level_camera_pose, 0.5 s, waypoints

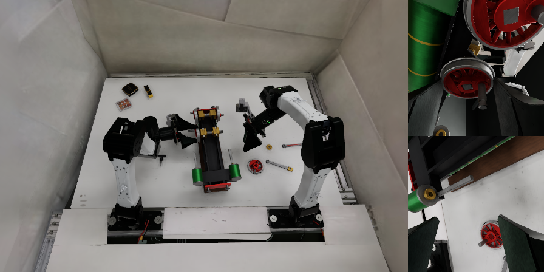R 161 810 447, -75 60 -29, 14 57 81, 81. L -42 831 504, 97 4 23, -6 -92 39, 66. Camera 953, 0 86 51, 100 0 0
R540703362425560471514557581081 L489708376597504523494408539066

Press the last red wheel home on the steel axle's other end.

R551713355459590487546533583081 L489708376597504523494408539051
